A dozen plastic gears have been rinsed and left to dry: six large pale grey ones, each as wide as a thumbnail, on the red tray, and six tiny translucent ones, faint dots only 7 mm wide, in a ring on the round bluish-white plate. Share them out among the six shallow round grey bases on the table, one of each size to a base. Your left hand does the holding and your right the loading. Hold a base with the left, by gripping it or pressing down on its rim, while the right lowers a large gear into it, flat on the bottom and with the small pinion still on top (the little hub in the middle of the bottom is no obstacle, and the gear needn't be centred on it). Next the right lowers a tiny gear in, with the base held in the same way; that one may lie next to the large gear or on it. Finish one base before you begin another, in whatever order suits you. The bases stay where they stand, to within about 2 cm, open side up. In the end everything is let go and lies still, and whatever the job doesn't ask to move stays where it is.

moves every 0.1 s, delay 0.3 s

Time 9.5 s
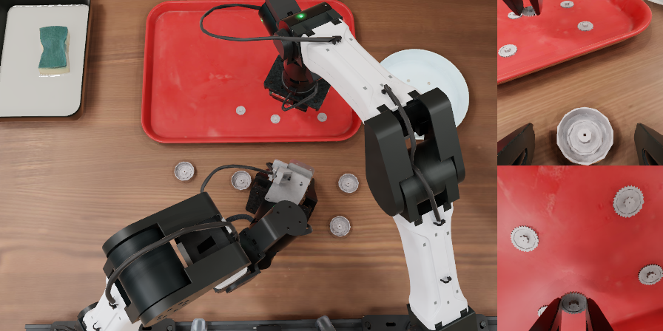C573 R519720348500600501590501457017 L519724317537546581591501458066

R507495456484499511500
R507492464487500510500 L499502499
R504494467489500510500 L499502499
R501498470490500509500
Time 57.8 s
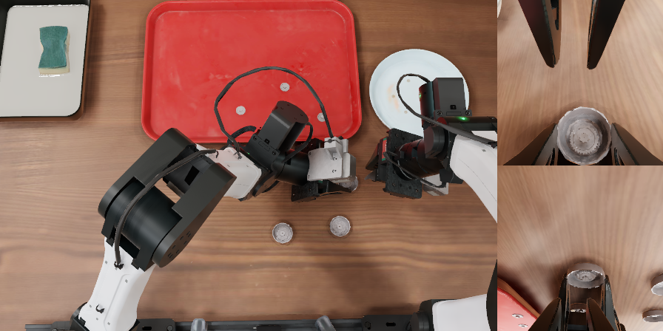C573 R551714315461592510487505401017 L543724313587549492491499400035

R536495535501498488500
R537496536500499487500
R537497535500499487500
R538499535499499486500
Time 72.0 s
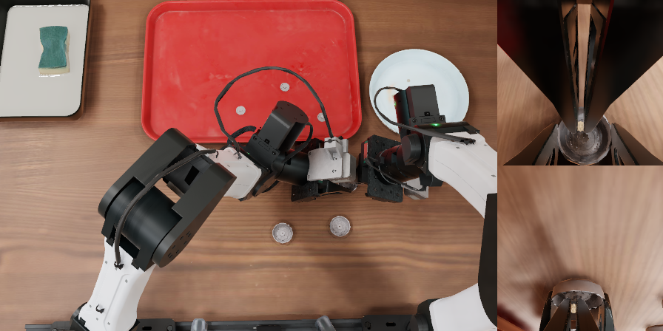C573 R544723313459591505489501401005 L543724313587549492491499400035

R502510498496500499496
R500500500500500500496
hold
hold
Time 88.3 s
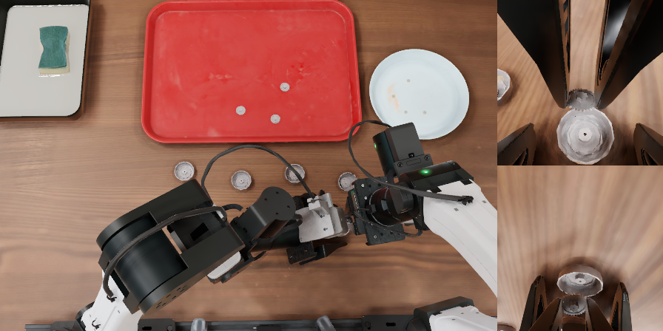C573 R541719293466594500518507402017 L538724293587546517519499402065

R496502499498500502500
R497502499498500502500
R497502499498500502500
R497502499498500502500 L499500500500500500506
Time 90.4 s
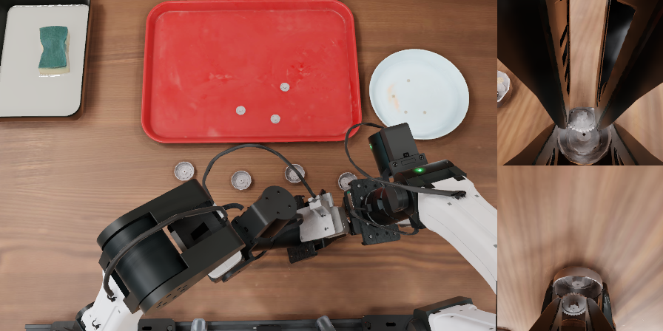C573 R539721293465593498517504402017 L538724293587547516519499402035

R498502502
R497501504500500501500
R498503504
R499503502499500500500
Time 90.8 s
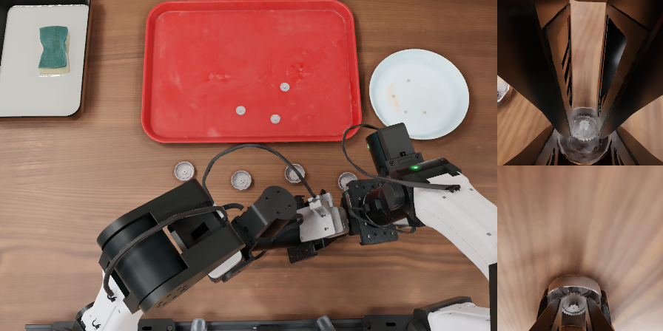C573 R539723293464593495517501402017 L538724293587547516519499402035

R499503502499500500500
R500504501498500499500
R501504500
R500500500500500500500
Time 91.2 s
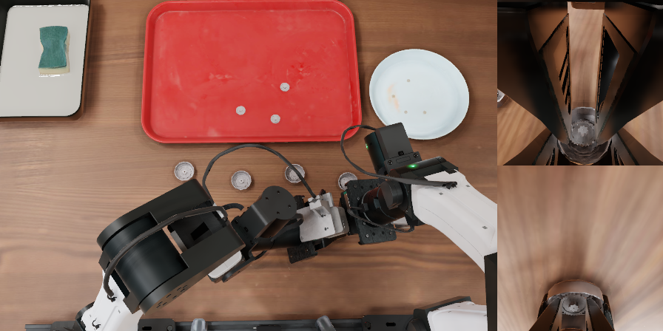C573 R538724293463593494517500401017 L538724293587547516519499402035

hold
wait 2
R500500500500500500514
hold
hold
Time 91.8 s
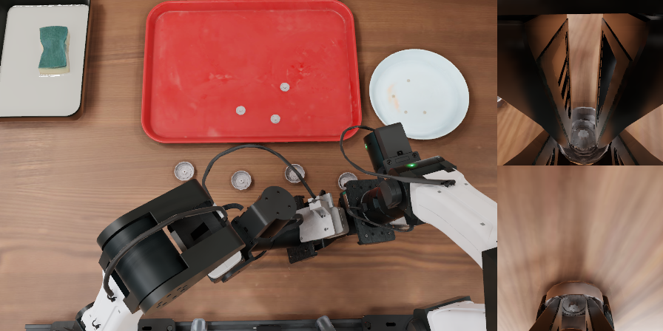C573 R538724293462592493517499401017 L538724293587547516519500402035

R501501501500500499496
hold
hold
hold
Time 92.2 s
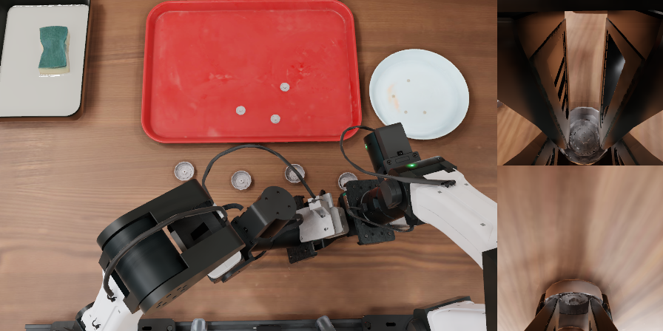C573 R537724292462592493517499401020 L538724293587547516519500402035

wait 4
R502494504504500499500
R502489507507500499500
R512479509510500500500
R521470511512500501500
R529470519511499500500
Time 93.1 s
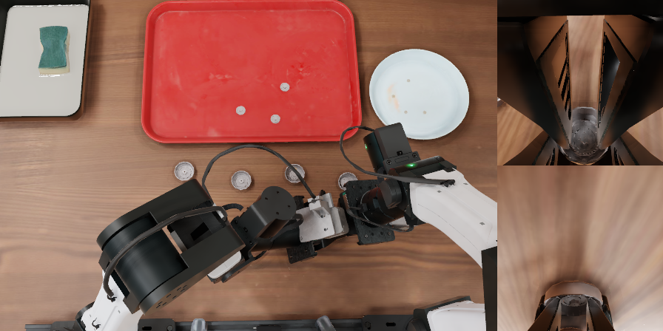C573 R537724292462592492517499401018 L538724293587547516519499402035

R530473529511498498500
R528476534511497497500
R528481536509496495500
R529486536506496493500
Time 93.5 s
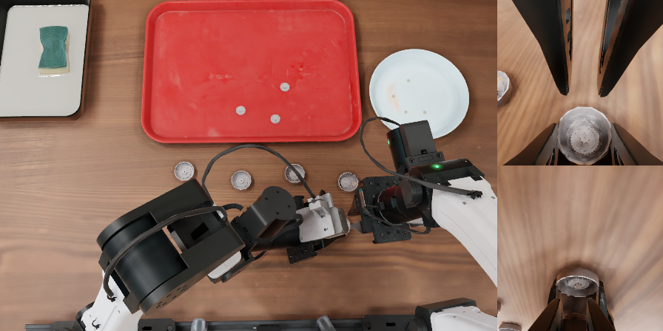C573 R544717295462593499514505401018 L538724293587547516519499402035

R528489536505497493500
R529490538504498492500
R530492539503498491500
R529493538503498490500
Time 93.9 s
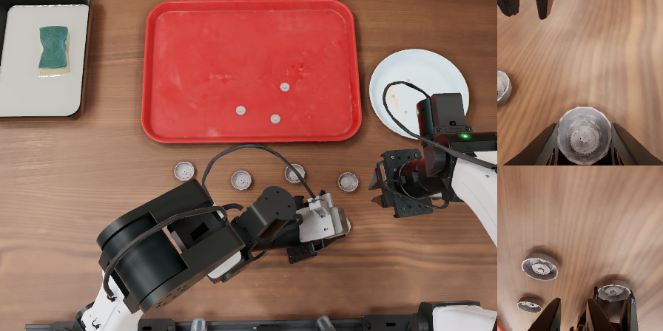C573 R552713305467594505515510402018 L538724293587547516519499402035

R530493537502499490500
R531493538502499489500
R530493537502499490500
R531495537502499489500
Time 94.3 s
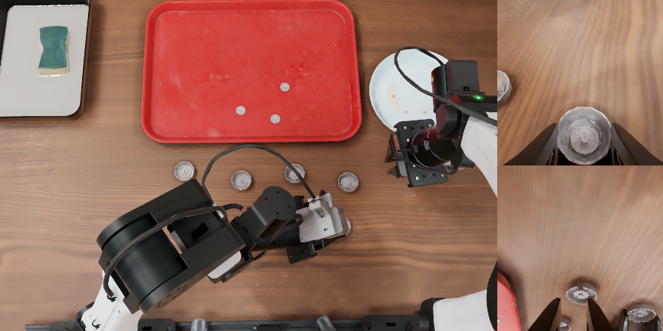C573 R559712316474596505517510402018 L538724293587547516519499402035

R532496537501500489500
R532496536501500489500
R532499535501500490500
R530501533501500490500
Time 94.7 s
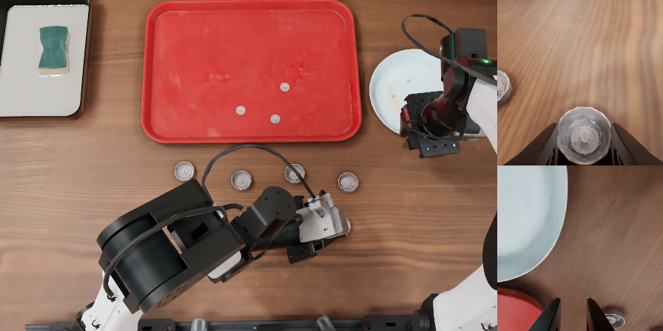C573 R567712328484599505518507402018 L538724293587547516519499402035

R528503529500500491500
R522501520500500493500
R519503515500500495500
R517504512500500496500
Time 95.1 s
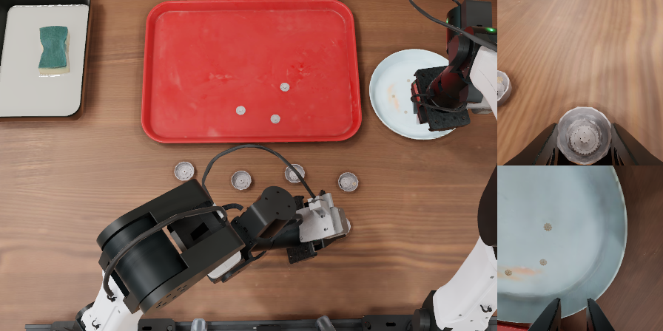C573 R574713340493600504518505402018 L538724293587547516519499402035

R516505511499500496500
R514504509500500497500
R512502507
R510502506501500498500
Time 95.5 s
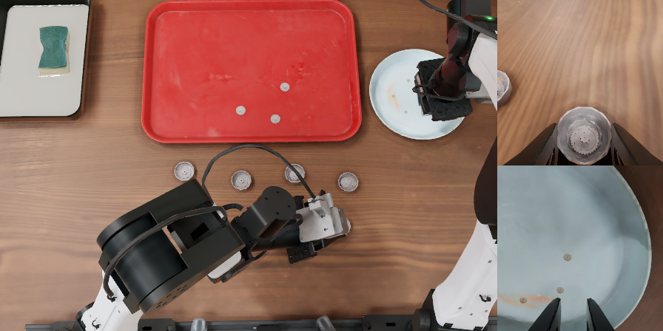C573 R578716344498600503518503402018 L538724293587547516519499402035

R510503505
R509505506500500499500
R509505505
R509502505
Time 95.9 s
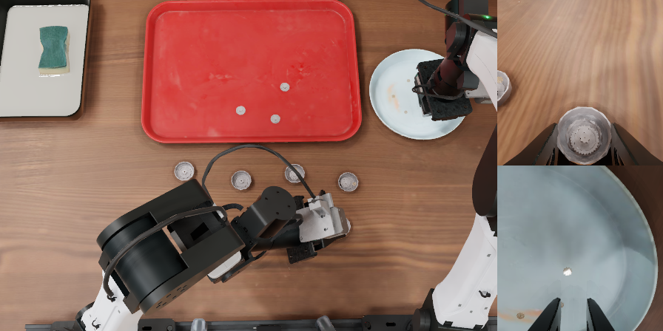C573 R579719344499600501518501402018 L538724293587547516519499402035

R509498506
R509496506
R509496506
R508496506
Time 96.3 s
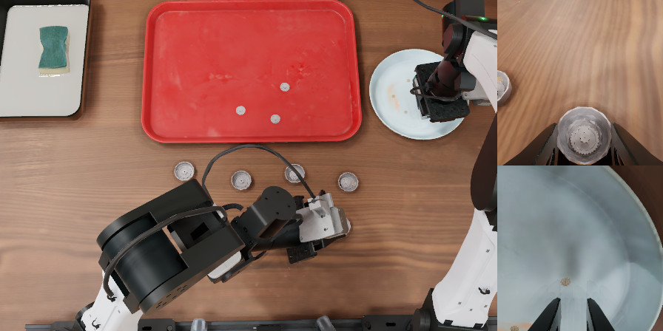C573 R579721344499600499518499402018 L538724293587547516519499402035

R508496506
R507497505
R506497505
R506497504
R506497504
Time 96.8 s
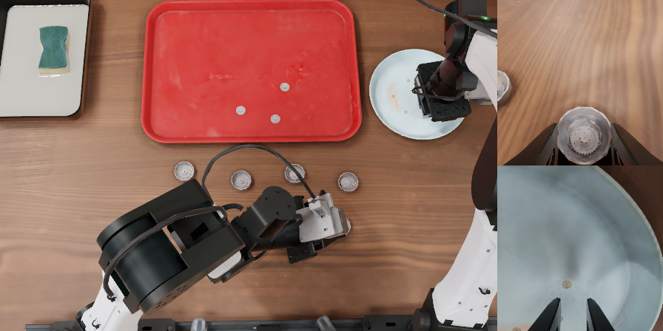C573 R580721345500600499517499402018 L538724293587547516519499402035

R505497504
R505497504
R505497504
R505497504
R505497504
R505498503
R503499502
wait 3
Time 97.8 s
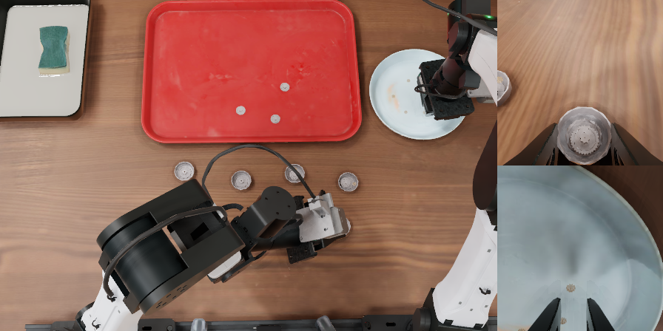C573 R581721345500600500517500402018 L538724293587547516519499402035

R499502500
R498505499499500501500
R498508498
R497510497
R497510498
R497509496498500502500
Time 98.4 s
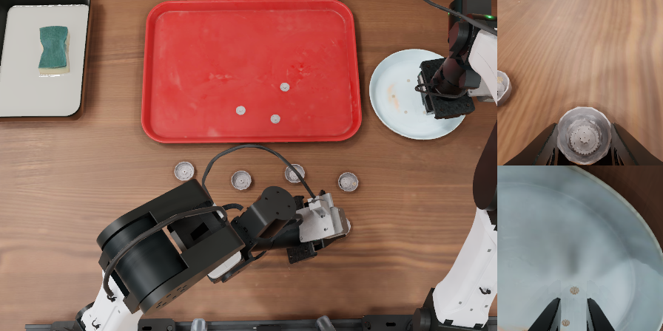C573 R581721346500600501518501402018 L538724293587547516519499402035

R497509494497500502500
R496509493496500502500
R497508493497500502500
R497508493497500502500
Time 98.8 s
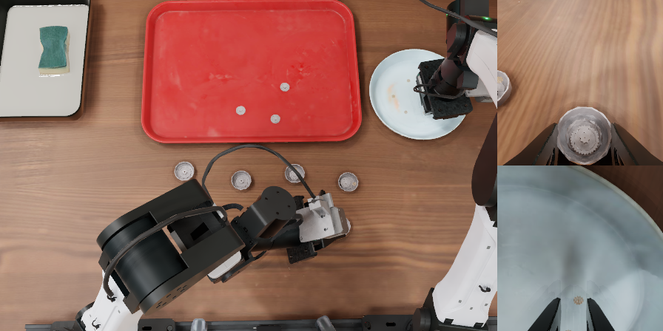C573 R581723347500600502518501402018 L538724293587547516519499402035

R497507493497500502500
R497508493496500502500
R496510492496500502500
R500500500500500500500
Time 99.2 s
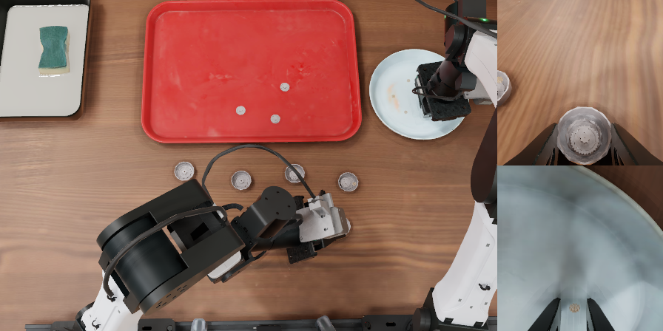C573 R581725346500600500518500402018 L538724293587547516519499402035

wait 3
R500501500500500500483
R500501499500500500483
hold
hold
R500501498
hold
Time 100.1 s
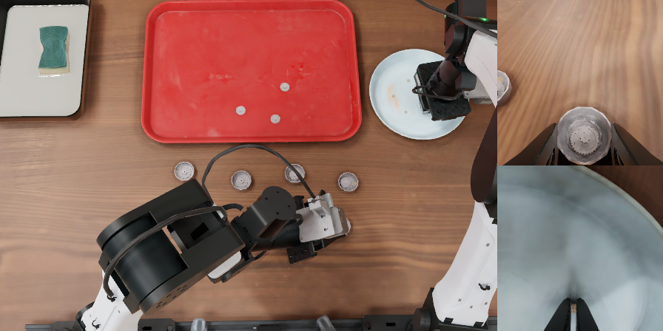C573 R581725347500600500518500402005 L538724293587547516519499402035

R500488502503500500496
R501475506507500499496
R497463498508500500496
R492451490509500502496
R485455476507500504496
R477469465503500507496
R473484460499500509496
R469490458498499511496
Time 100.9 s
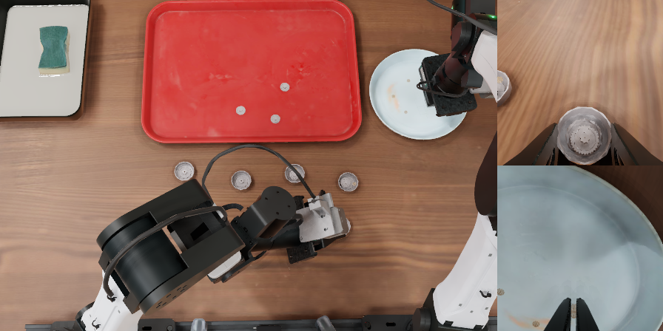C573 R581716347501600507518507402005 L538724293587547516519499402035

R466491457498499511496
R465491460498499511496
R464492460498500512496
R465494458498500512496
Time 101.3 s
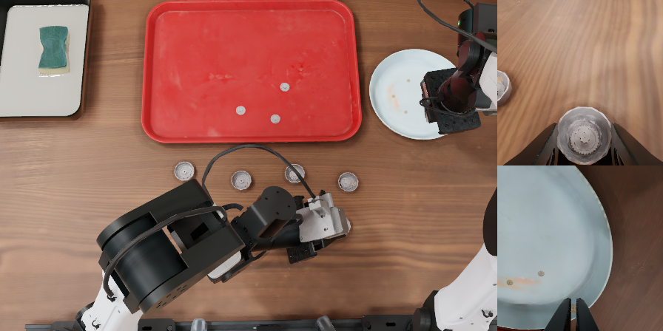C573 R577711336495600507517508402005 L538724293587547516519499402035

R466495458498500512496
R465495459498500512496
R464496458497500512496
R465497459497500512496
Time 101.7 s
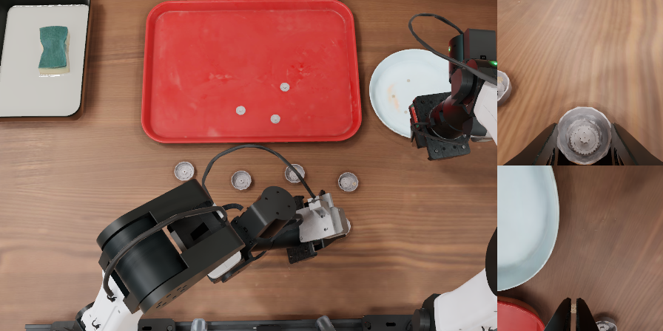C573 R570710326488599505518507402005 L538724293587547516519499402035

R465499459497500512496
R465501458497500512496
R465502460497500511496
R465505463497501511496
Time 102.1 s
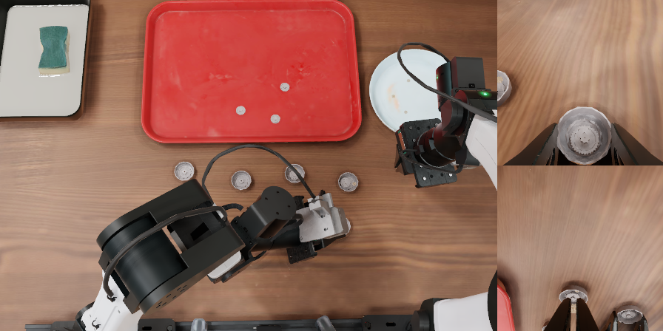C573 R561710313478598503518507402005 L538724293587547516519499402035

R466507466497501510496
R469508468497501509496
R476506474497502507496
R480507479497502506496
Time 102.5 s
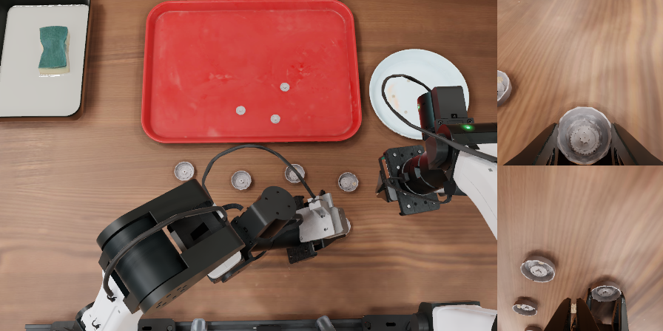C573 R552712302471596501519507402005 L538724293587547516519499402035

R482508483497502505496
R483508483497501505496
R485507484497501504496
R487506485497501504496
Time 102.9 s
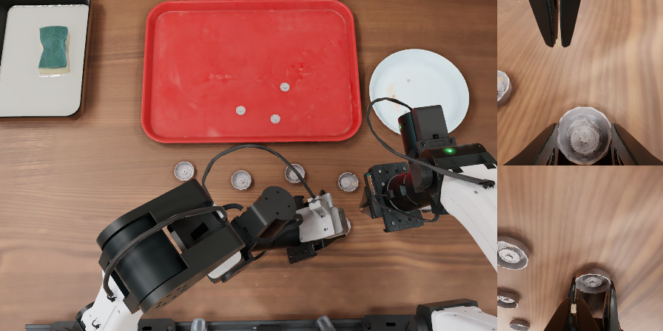C573 R546714297467594500519507402005 L538724293587547516519499402035

R488506487497501503496
R489507487497501503496
R489508487496501503496
R490509486495501503496
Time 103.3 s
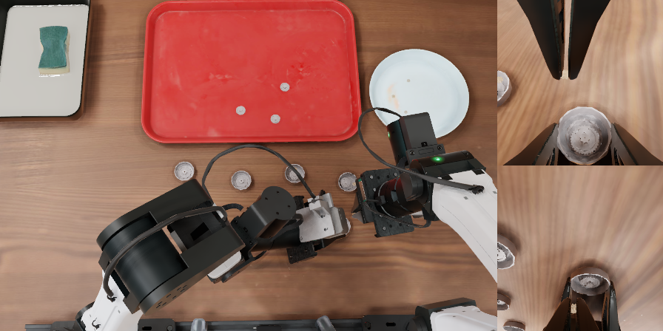C573 R543717296465594500518507402005 L538724293587547516519499402035

R492508486495500502496
R493506485495500502496
R494505486496500502496
R495504487496500502496
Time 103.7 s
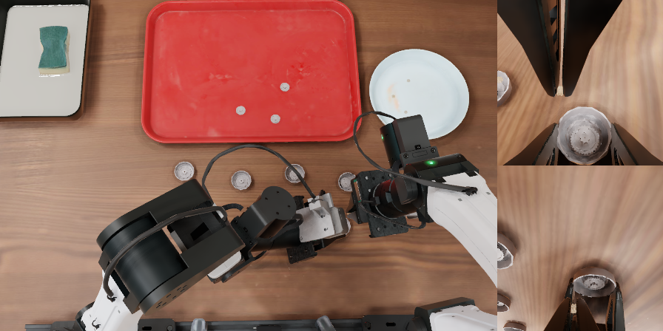C573 R542718296465594501517508402005 L538724293587547516519499402035

R495504487496500502496
R495504487496500502496
R495504487496500502496
R495504487496500502496
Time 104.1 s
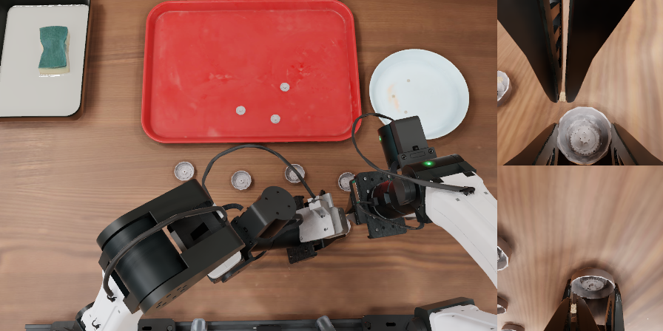C573 R541719296465594501517507402005 L538724293587547516519499402035

R495504487496499502496
R495504487496499502496
R495503487497499502496
R495503487497500502496
R495503487497500502496
R495503488497499502496
R495502488497499502496
R495502488497499502496
R495502488497500502496
R495502488497499502496
R495502488497499502496
R495502488497499502496
R495502488497499502496
R495502488497499502496
R495502488497499502496
R495502488497499502496
R495502488497500502496
R496501490498500502496
R497500494
R498499496
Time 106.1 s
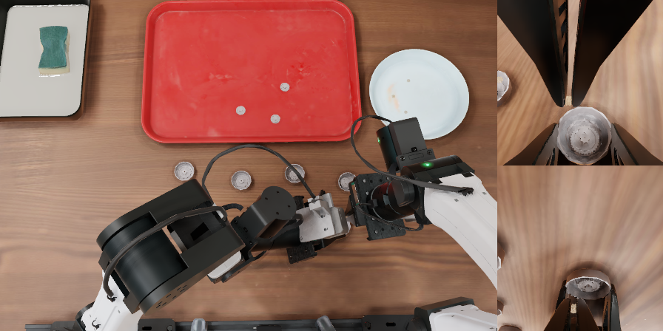C573 R541719295465594499518506402005 L538724293587547516519499402035

R498498497
R497498497
R498498498
R496499499499500502496
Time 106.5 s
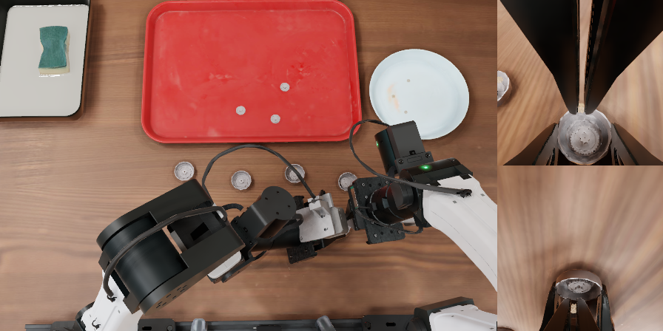C573 R541720293464593498517504402005 L538724293587547516519499402035

R495500501499500503496
R494502500498500503496
R494503500497500503496
R495504500497500503496
R495504501498500502496
R496504502
R496504502498500502496
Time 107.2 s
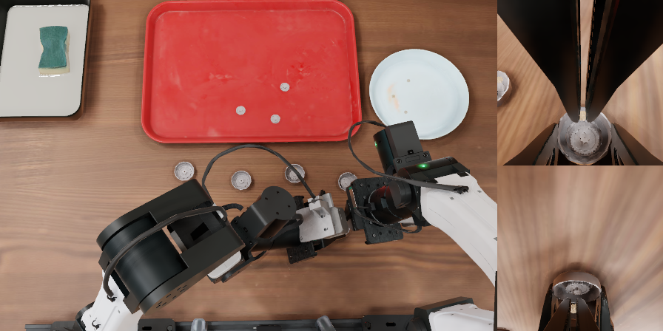C573 R540721293463593495518502402005 L538724293587547516519499402035

R497505501
R497504501498500501496
R498503501498500501496
R499504500498500500496
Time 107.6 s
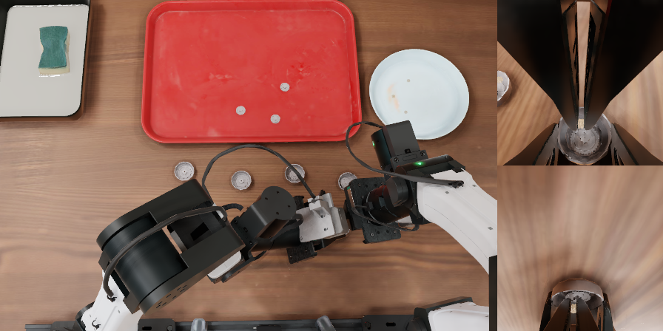C573 R539723293462592494518500402005 L538724293587547516519499402035

R499504500498500500496
R500500500500500500496
hold
hold
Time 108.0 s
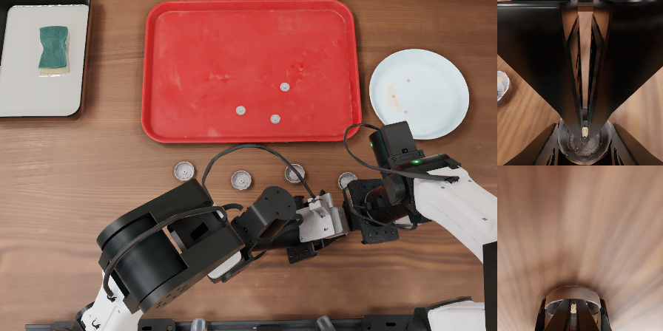C573 R539724292461592491518498402005 L538724293587547516519499402035

hold
R500500500500500500514
R500500500500500500505
hold
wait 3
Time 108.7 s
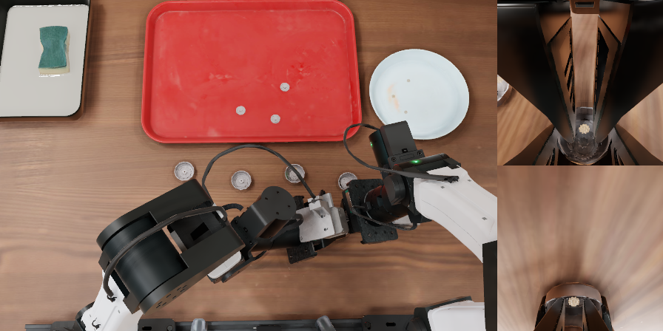C573 R538724292460591491518498402013 L538724293587547516519499402035

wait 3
R499494504504500501500
R498488508507500502500
R500482508507500502500
R502478506505500501500
R512473507506500501500
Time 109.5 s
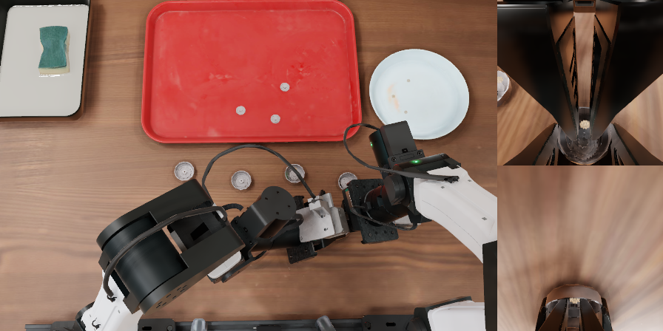C573 R539724293461592492518499402009 L538724293587547516519499402035

R520466516511500502500
R517472518512499502500
R514478529510497499521 L500499500500500500531
R514483536505497496521 L500500500500500500531
